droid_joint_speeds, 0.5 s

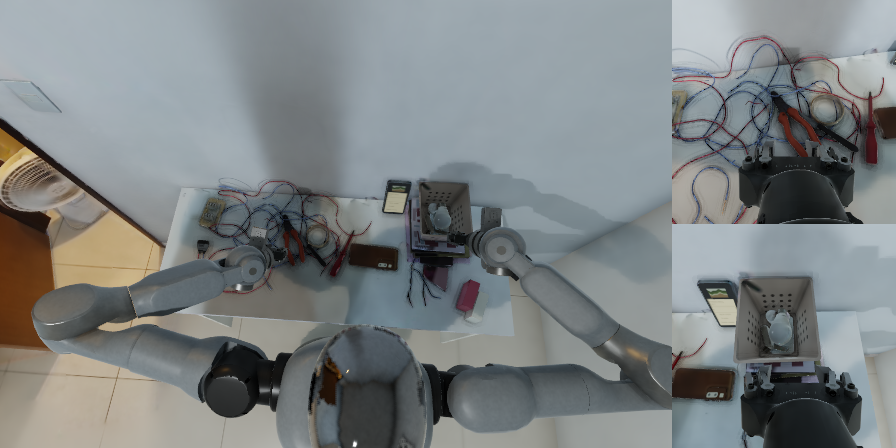R joints 33 10 -73 127 143 -38 64, 425 -309 218, 42 -1 -91, -1 -100 1, 65. L joints 128 11 -63 -134 -120 22 -48, 380 248 127, 46 -9 -88, -17 -99 1, 47. Camera 26 38 1255, 37 2 -93, 7 -100 0

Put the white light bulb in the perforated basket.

[0.00, 0.00, 0.00, 0.00, 0.01, 0.00, 0.00, 0.36, 0.00, 0.00, 0.00, 0.00, 0.00, 0.00, 0.00, 0.53]
